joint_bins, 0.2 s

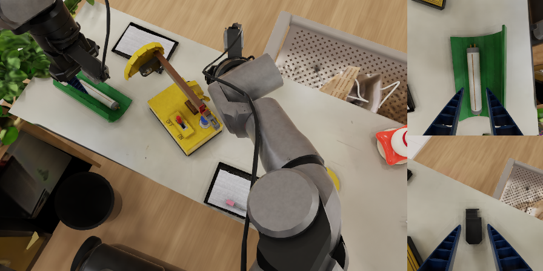R joints -96 -37 107 -58 85 -30 116, 610 -84 32, 50 21 -84, 40 -92 1, 42. L joints -83 50 -75 -48 -70 -87 0, 450 234 55, -19 -22 -96, -96 27 12, 36. Camera 228 -157 758, 27 10 -96, 35 -94 0

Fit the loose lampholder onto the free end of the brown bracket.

141 136 112 145 135 123 116 106 128 128 128 128 128 128 128 92
